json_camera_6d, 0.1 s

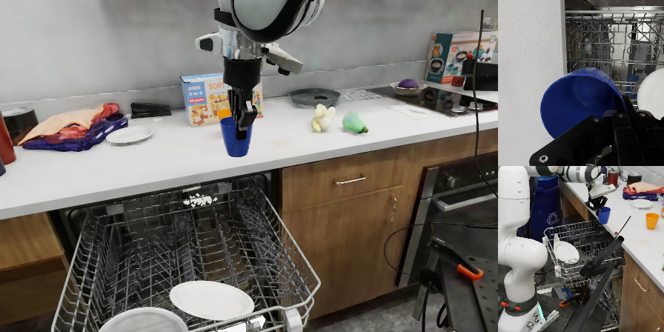R -17 -72 663, -3 83 56, 32 54 -78, 4. Camera 362, -4 -89 -45
{"arm": {"position": [-0.017, -0.072, 0.663], "rotation": [0.948, -0.156, 0.276, 0.316, 0.541, -0.779], "gripper": 0.004}}

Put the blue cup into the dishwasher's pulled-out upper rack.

{"arm": {"position": [-0.069, -0.010, 0.658], "rotation": [0.953, -0.174, 0.248, 0.303, 0.532, -0.790], "gripper": 0.000}}
